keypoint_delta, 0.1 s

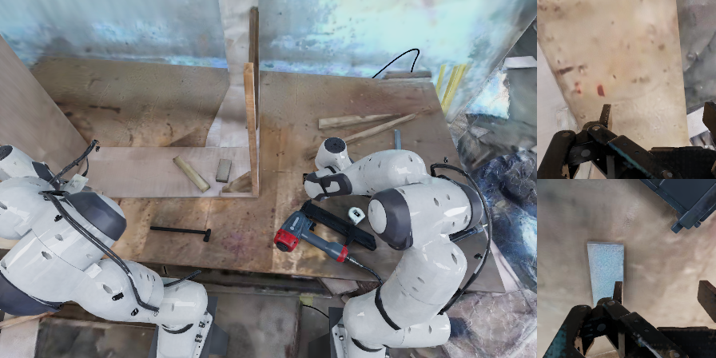R 221 1054 649, -1 99 17, -99 1 -11, 74. L -678 928 445, 0 100 0, -26 -1 -97, 88. Camera 1141, 1 84 54, 100 -1 0

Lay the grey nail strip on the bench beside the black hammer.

R522499507495500498504498503 L500500500
